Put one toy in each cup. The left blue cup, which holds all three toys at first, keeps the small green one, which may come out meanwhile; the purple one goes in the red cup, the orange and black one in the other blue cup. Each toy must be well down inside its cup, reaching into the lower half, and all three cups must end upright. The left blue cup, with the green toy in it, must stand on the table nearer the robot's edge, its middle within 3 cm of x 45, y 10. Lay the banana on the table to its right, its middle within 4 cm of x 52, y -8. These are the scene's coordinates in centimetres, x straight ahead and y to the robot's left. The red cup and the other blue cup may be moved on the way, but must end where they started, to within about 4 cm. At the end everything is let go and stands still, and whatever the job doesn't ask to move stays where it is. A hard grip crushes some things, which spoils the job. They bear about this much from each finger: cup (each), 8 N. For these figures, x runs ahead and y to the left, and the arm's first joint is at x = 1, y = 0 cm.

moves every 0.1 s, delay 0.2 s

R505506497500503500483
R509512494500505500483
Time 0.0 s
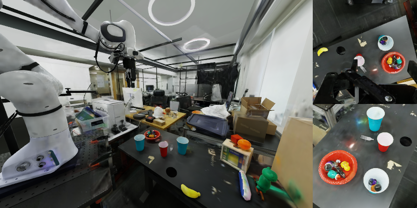C512 R463505390500600500449500586086e365422323

R520526487500511500486
R529538481500516500495
R539552474500521500500
R546561469499525499500
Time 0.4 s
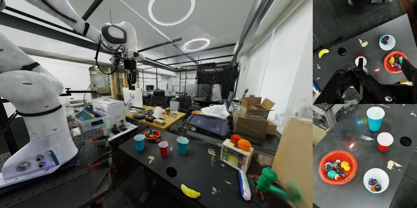C512 R468512387499600501458499591069e369421326

R551567466499527499500
R553569465498528500500
R553570465498528500500
R554570465498529500500
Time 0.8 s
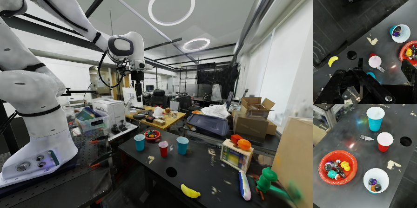C512 R480529379500600502480498598069e379419332

R555570466498529500500
R557569466498529500500
R559568468498529500500
R560569469499529501500
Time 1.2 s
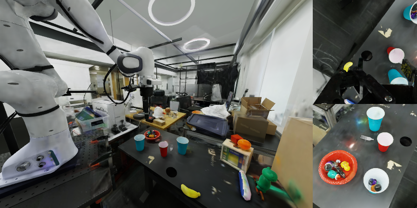C512 R495552366500600501513499599069e401420341

R561570470500530501500
R562571470500530501500
R563572469499530500500
R563573469499529500500
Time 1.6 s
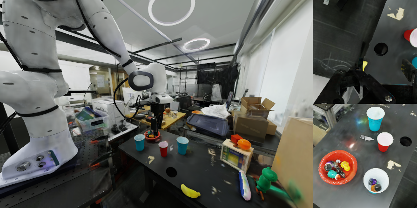C512 R508569357500600501538500593069e421427346

R562572469499529500500
R562571469500529500500
R558565472500526499500
R554559475500524499500
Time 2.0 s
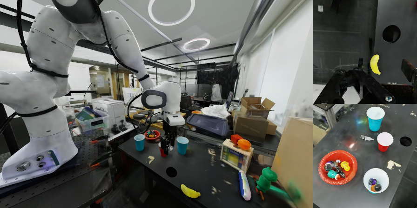C512 R523590347499600500563501578069e441441350

R543551482500518499500
R534544489500514499500
R524533495500509499500
R518524499501506499500
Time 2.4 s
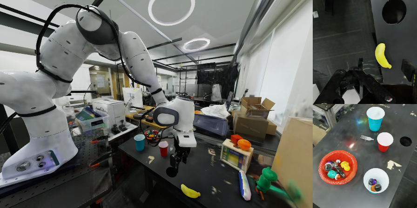C512 R534606340499600499577501564069e454456350

R513513501501504499500
R510506502501503498500
R508501502501502498500
R507499502
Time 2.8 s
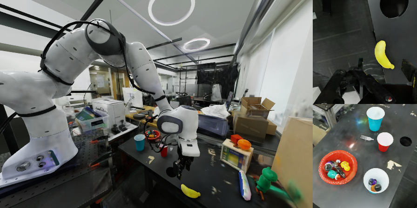C512 R537612339499600499579502562069e458463350

R506499502
R506499502
R504500502
R503501501
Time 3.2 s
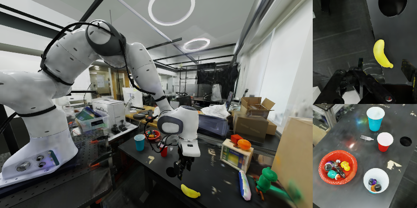C512 R538612340500600499579501561069e458463350

hold
hold
hold
hold
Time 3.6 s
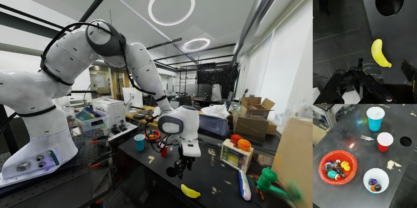C512 R538612340500600500580500561069e458463350

hold
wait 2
R499507500500500500481
R499515501500500501481
R500529501500500501483
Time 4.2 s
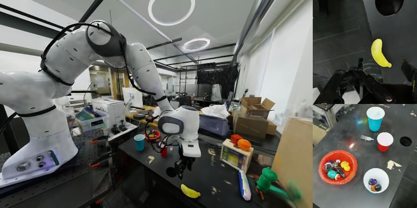C512 R539612340500600500580500561067e459464350

R501540501500500500493
R502546500
R502548499
R503542499
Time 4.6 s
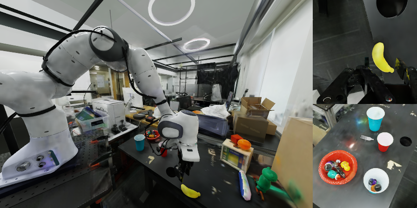C512 R538621340500600500580500560050e461470350

R505535499
R506526500
R506519500
R505514500
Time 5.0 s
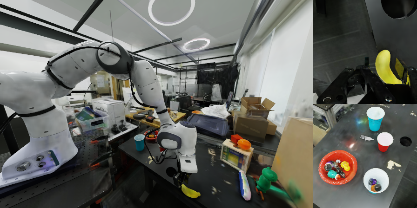C512 R537634340500600500580501560050e464480349

R504512500
R503508500
R502505500
R502502500
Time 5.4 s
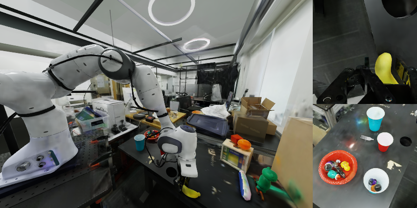C512 R538637340500600500580500560050e465483349

hold
hold
hold
hold
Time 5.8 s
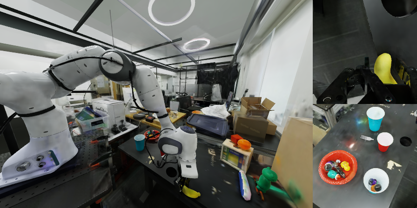C512 R539638340500600500580500560050e465484349

hold
R499500499501499501460
R499500500501499501460
R499500500500500500460
R499499500500500500461
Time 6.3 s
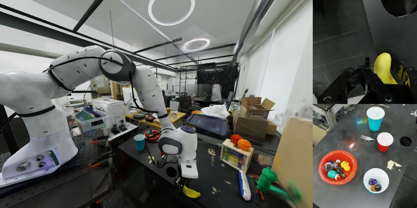C512 R539638340500600500580500560034e465484349

R499499501500500501470
R499499501500500501472
R498500501500500501473
R498500501500500501473
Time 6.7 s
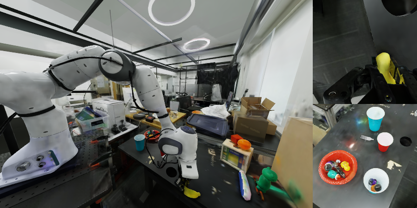C512 R539638340500600500580500560026e465484349

R498500501
R498500501
R499500500
R495491500
R492483500
R487471503500497500490
R483460505500495500490
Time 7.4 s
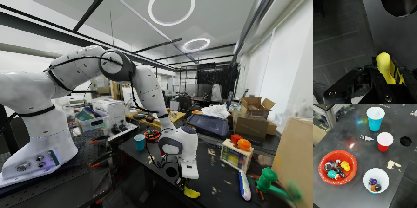C512 R539637340500600500580500560026e465483349

R469460514500487500490
R456465522499481500490
R438471532499472500490
R425475539499465499490
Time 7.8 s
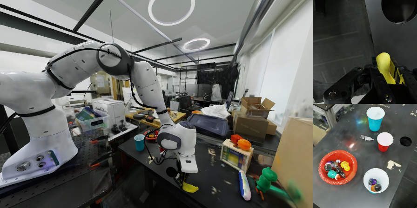C512 R533630346499600502571500570026e462475351

R417475543498460498490
R413473544499457498490
R414471545499457498490
R416470546499457497490
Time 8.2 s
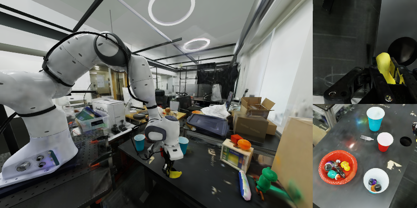C512 R511628360498600501539500592026e457465355

R423471546500458497490
R428473546500460497490
R444480544500465497490
R458486542500468497490
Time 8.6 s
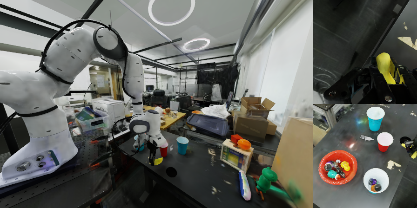C512 R488624376497600500498500600026e451458363

R480496535501476497490
R496505528501482497490
R507508516501489497490
R513510509501493497490
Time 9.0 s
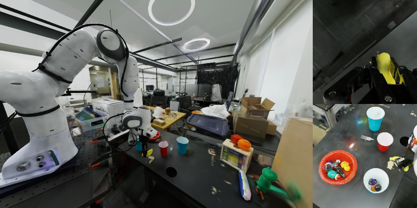C512 R480623387497600500476500597026e448456369

R513509504501496497490
R510506502500497497490
R508503501500498497490
R506500500500498497490
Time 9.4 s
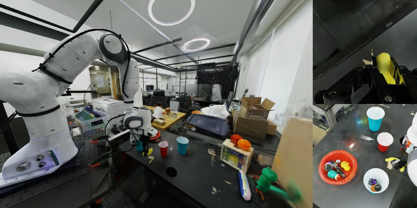C512 R482626389497600500472499596026e448458371

R505499501501498497490
R505499501501498498490
R504499501
R503500500
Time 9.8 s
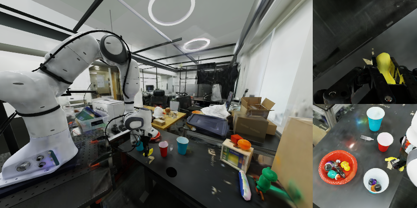C512 R483626389498600500471500596026e449459371

hold
hold
hold
hold
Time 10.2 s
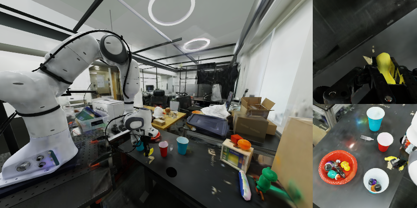C512 R483626389500600500470500595026e449459371

hold
hold
R499499502
R499499502
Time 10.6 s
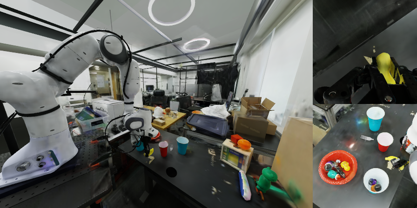C512 R483626389500600500471500596026e449459370

R504505504
R509510505
R515516507
R519522508
R518522507
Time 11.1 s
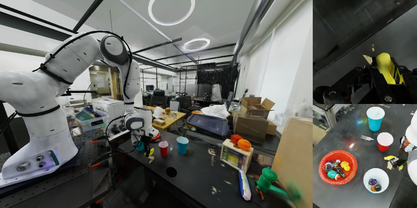C512 R485627390500600501471499596026e450461371

R516520506
R513517505
R511515505
R509512504
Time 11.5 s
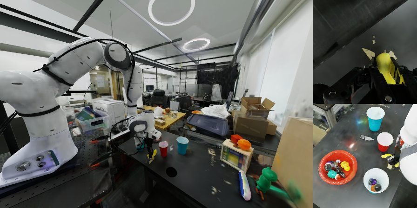C512 R491633392501600501471499596027e453466372

R508510504
R505507502
R503505501
R500503500
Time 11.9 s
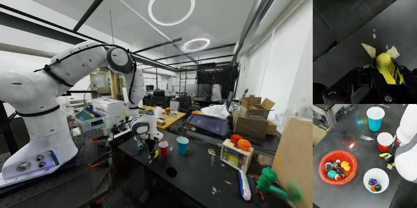C512 R494635393501600501471499596027e454470372

hold
R498501500
hold
R499500500499499501514
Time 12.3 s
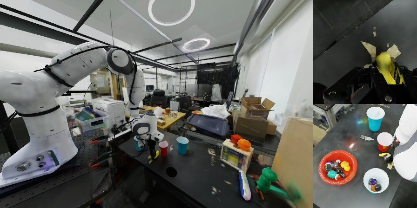C512 R494636393500600501471499596026e454471372

R499499500499499501510
R499499499499499500510
hold
hold
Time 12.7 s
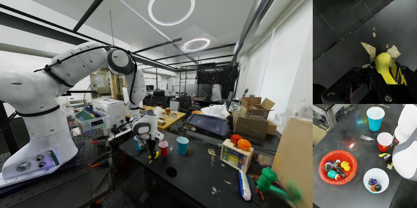C512 R494636393499600501471499596036e454471372

hold
hold
hold
R500499498
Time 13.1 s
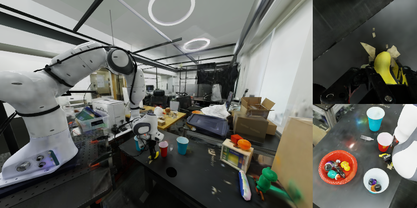C512 R493636394499600501471499596036e454471373

R500499498
R500499498
hold
hold
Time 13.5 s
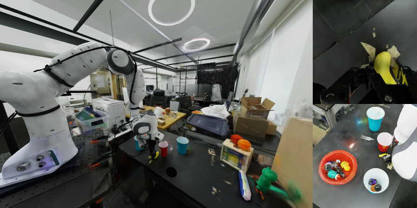C512 R494636393500600500470500596036e454470373

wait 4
R493496496
R487493492
R482485488
R481477485
R477468484
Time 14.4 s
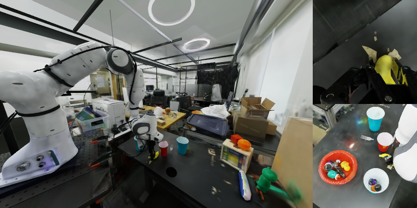C512 R491636392499600499470500596036e453469373

R475462484
R470455486501501498500
R467449488500503497500
R472443499498509492500
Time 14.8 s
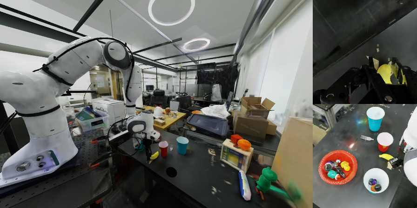C512 R484629387499600499470501596036e449461372

R479439510496515488500
R485439521495519484500
R488447526496518485500
R490453525496518485500
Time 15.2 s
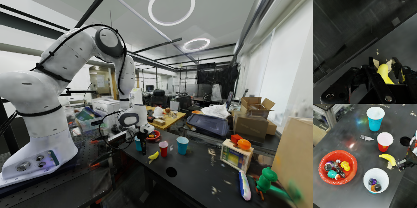C512 R479614387508600494480507598036e436450378

R493459520497517486500
R494466519496519486500
R495471522497518487500
R495473527496520486500
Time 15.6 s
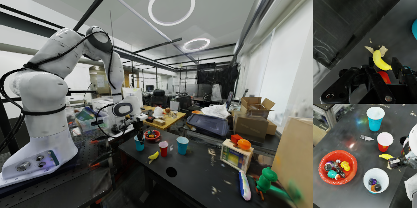C512 R476601394522597487496514599036e412443390

R497477526496518486500
R498483539493522481500
R499488553491526475500
R501494566489528471500
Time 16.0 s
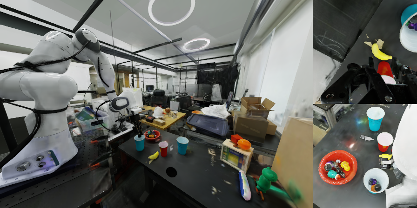C512 R471593402529593479516517597036e387445398

R504499573488527468500
R511507566488524469500
R517514557489522472500
R524523540492517478500
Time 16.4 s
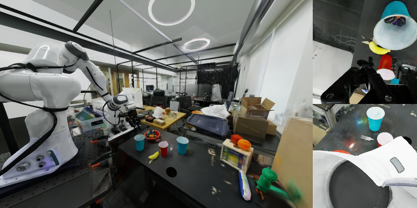C512 R464591423541581458550519585036e360463406

R526529527494512483500
R524528514496508489500
R518526507497505494500
R511521505499503498500
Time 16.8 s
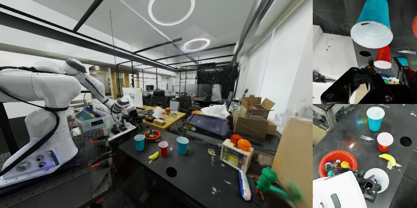C512 R469596430548571449561514578036e353481411

R505516505
R501512506
R499511506
R498511505
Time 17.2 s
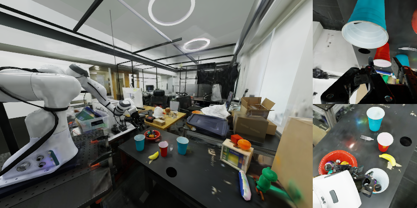C512 R471597429549570448562514577036e354485413

R499511505
R499510504
R501508502
R501505501
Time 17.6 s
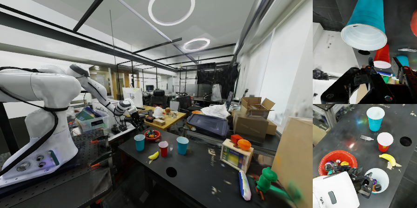C512 R471599431548570447563514576036e355486413

R501502500
hold
hold
hold
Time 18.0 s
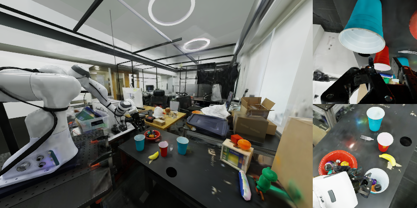C512 R471600431548570447563514576036e356487414

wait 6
R501507497
R503515495
R506524492
R510531490
R513530493
R515527496
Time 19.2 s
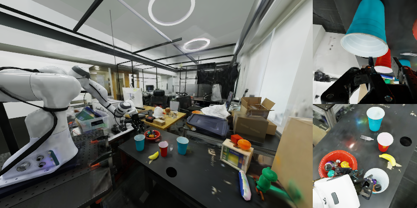C512 R470605428547570446564515575036e357489414

R513521500
R511517502
R508512504
R507509504
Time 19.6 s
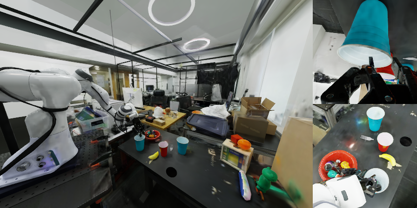C512 R473611426547569446564516575036e359493416

R506506504
R505505504
R505505504
R505505504
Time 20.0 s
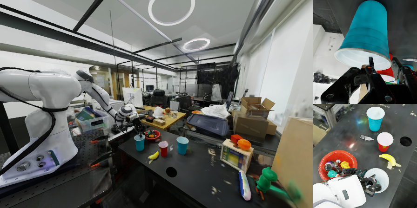C512 R473612426547569446564516575036e360494416

R505504503
R504503502
R502501501500500499463
R500500501500500499463
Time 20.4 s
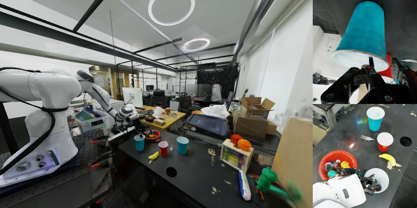C512 R474613427548570447563514576036e361494416

R499500500499500499466
R499499500499500500475
R499498499499500500484
R499498499499500500492
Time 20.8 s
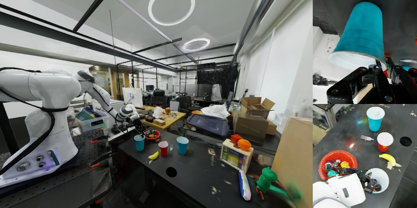C512 R475614427548570447564514576008e361495416

R499498499499500500492
R499498499499500500492
R499498499
R499498499
R499498499
R499498499
R500498499
R500498499
R501498499
R501498500
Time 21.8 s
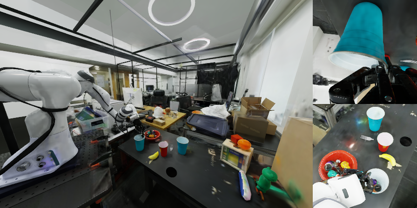C512 R474614427547570447564514576007e361495416

R502498500
R501498500
hold
hold
